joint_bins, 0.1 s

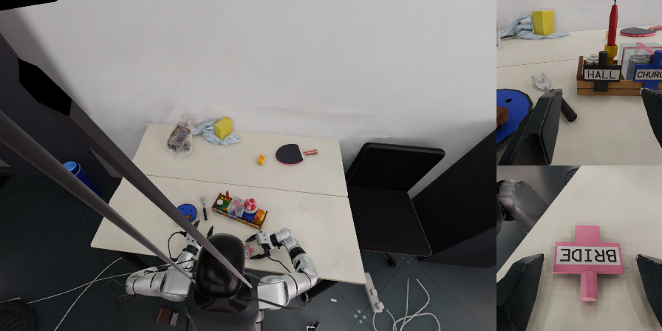R joints -38 -50 47 22 35 -24 77, 201 -67 20, -29 86 -41, 95 32 0, 69. L joints -12 61 -59 -11 -34 -41 39, 271 137 70, 96 -29 0, -29 -96 1, 62. Camera -119 -57 1012, 62 3 -79, 8 -100 3

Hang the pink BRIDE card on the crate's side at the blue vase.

128 129 129 129 127 127 128 217 128 128 128 128 128 128 128 189
